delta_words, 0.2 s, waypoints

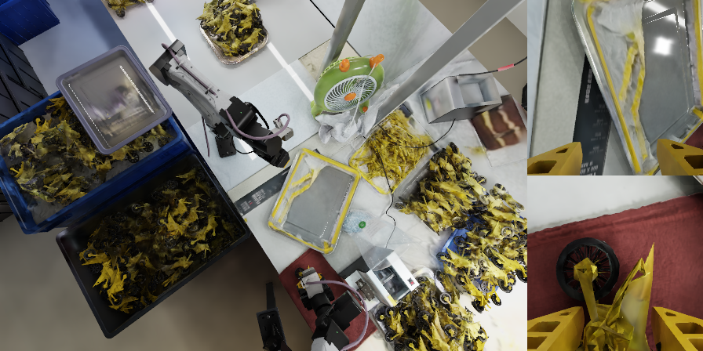R 161 917 -212, -18 87 46, 91 -4 42, 43. L 53 814 208, 53 82 -22, 62 -55 -56, 47. Camera 955, 0 98 18, 100 0 0

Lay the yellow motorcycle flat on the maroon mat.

R left 3 down 9 near 5 tipnear 2 cw 1 tipleft 2 close 10 L left 2 down 28 near 26 tipnear 5 ccw 8 close 3
